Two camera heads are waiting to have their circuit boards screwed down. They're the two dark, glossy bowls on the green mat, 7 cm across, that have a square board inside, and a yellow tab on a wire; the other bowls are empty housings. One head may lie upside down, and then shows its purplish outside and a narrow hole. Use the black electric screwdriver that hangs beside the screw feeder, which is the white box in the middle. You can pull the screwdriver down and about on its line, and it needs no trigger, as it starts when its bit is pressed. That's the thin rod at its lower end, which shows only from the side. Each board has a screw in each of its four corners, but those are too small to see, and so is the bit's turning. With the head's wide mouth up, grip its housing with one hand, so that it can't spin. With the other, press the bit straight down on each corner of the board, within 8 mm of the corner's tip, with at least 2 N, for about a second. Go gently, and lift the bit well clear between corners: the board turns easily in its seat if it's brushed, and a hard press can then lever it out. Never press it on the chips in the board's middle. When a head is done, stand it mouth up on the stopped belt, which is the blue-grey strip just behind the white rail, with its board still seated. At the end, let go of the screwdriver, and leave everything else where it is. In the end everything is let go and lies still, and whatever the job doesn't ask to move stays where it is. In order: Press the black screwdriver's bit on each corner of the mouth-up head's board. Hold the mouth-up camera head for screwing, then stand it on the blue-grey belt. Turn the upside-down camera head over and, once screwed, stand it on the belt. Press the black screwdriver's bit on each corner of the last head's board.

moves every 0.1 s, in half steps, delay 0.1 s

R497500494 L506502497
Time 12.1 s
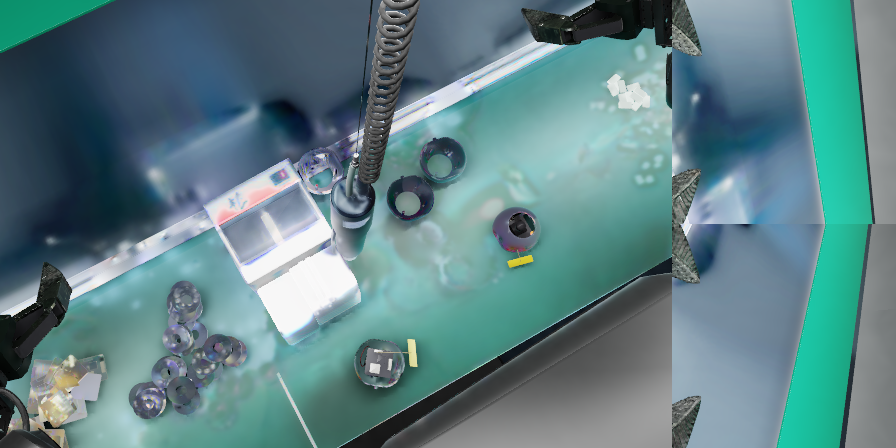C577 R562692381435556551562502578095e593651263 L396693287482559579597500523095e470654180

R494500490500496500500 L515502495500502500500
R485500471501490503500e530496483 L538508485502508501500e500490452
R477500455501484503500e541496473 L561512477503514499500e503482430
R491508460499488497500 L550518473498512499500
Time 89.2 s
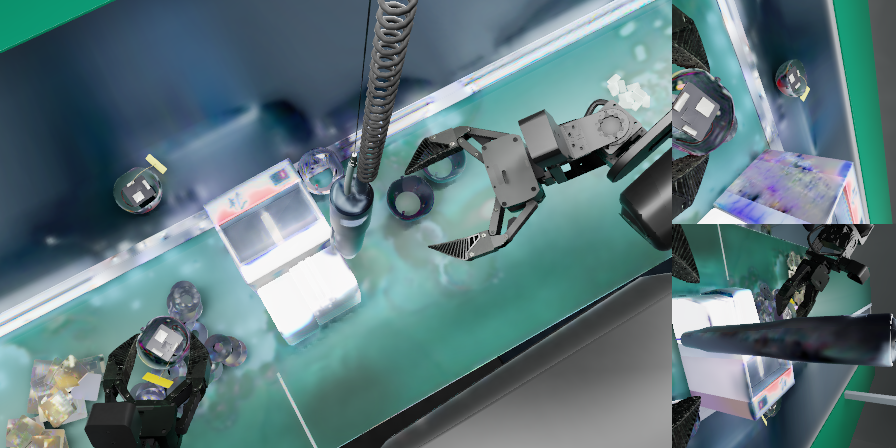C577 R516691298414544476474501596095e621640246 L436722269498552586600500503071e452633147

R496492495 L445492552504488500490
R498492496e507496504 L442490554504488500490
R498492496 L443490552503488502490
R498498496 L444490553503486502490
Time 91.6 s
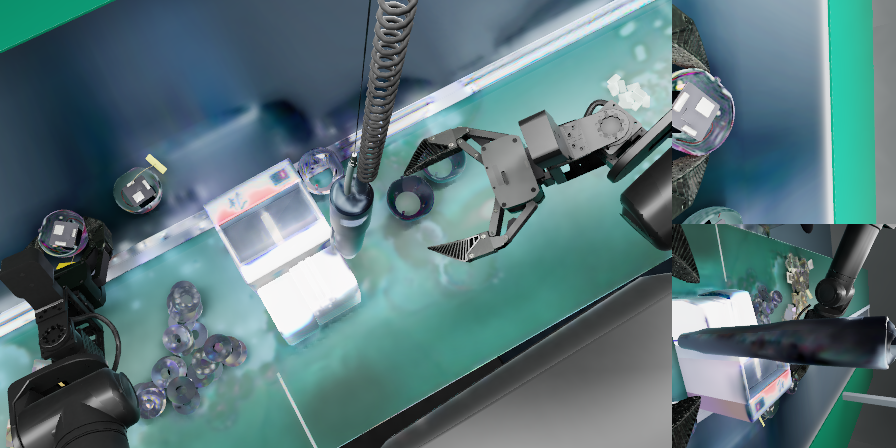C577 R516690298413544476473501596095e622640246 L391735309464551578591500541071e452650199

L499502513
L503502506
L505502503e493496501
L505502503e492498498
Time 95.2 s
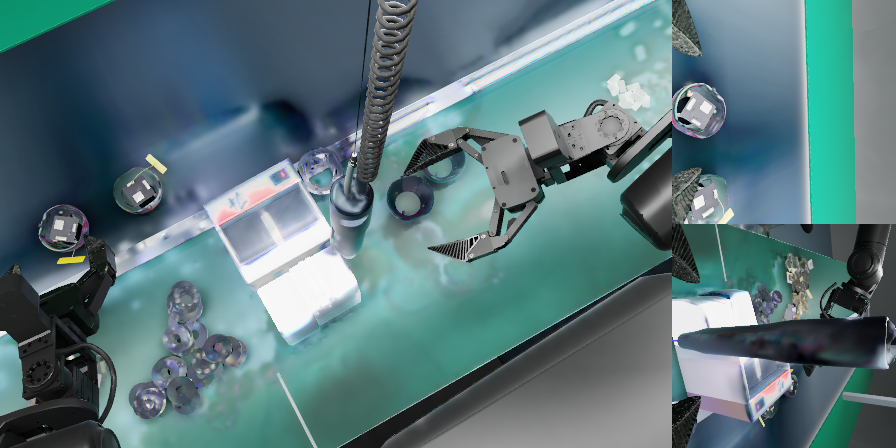C577 R516690298413544476473501596095e622640246 L397714298464550579591500542094e450647173

hold
hold
hold
hold
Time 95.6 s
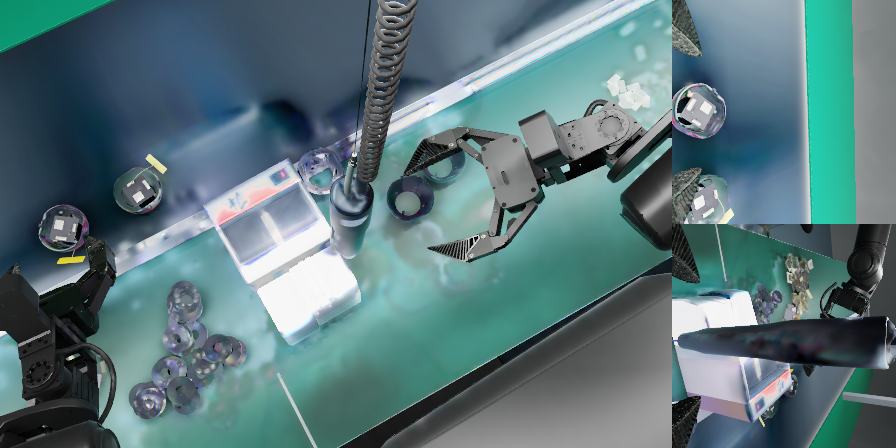C577 R516690298413544476473501596095e622640246 L397714298464550579591500542094e450647173

hold
hold
hold
hold
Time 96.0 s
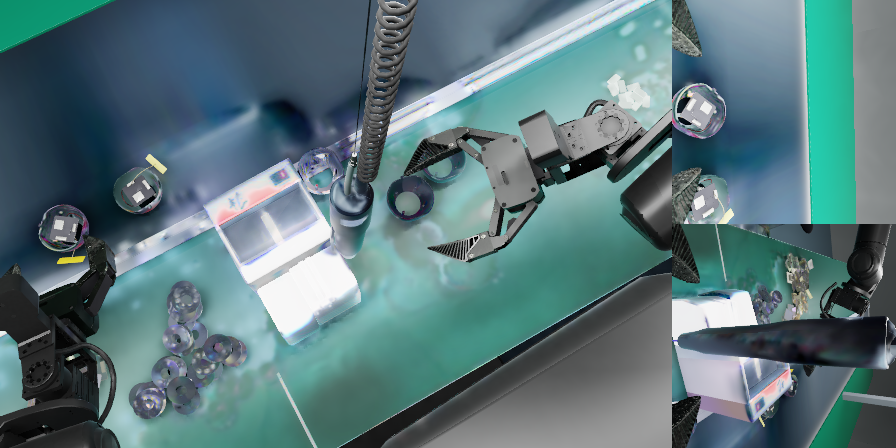C577 R516690298413544476473501596095e622640246 L397714298464550579591500542094e450647173

done
